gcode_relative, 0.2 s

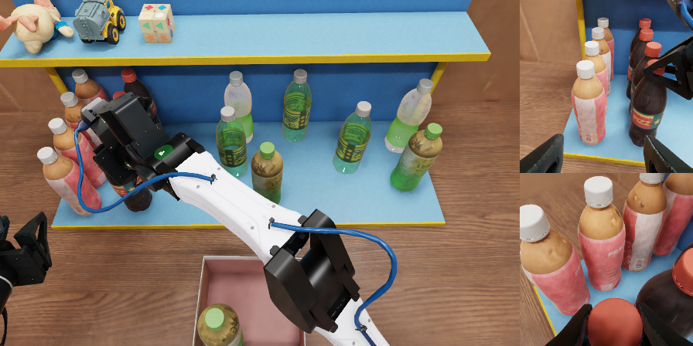R 445 269 215, 48 71 -52, 83 -56 -1, 28. L 261 331 276, 95 9 -29, 10 -100 0, 50. Camera 24 -21 741, 56 0 -83, -2 -100 -1

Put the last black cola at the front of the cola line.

T1 G91 G1 X0.0 Y0.0 Z0.0 A0.2 B-0.1 C0.1 S0.0
T2 G91 G1 X0.0 Y0.0 Z0.0 A0.0 B0.0 C0.0 S50.5
